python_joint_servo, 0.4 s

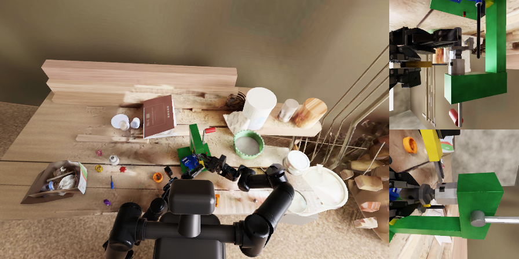R joints 111 -138 -52 -88 -67 -49 -1, 455 -35 135, 48 88 -4, 88 -48 -1, 20. L joints 18 20 -29 -126 98 9 9, 361 -44 199, 71 -70 0, 0 0 100, 12. Camera -110 -7 1276, 56 0 -83, 4 -100 2
right.servo_j([1.933, -2.401, -0.903, -1.539, -1.173, -0.863, -0.026])
right.gripper.move(0.020)
left.servo_j([0.309, 0.346, -0.510, -2.196, 1.716, 0.163, 0.161])
left.gripper.move(0.012)

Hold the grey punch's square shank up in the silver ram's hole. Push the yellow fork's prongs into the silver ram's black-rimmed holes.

right.servo_j([1.902, -2.381, -0.899, -1.582, -1.165, -0.846, -0.039])
right.gripper.move(0.005)
left.gripper.move(0.000)
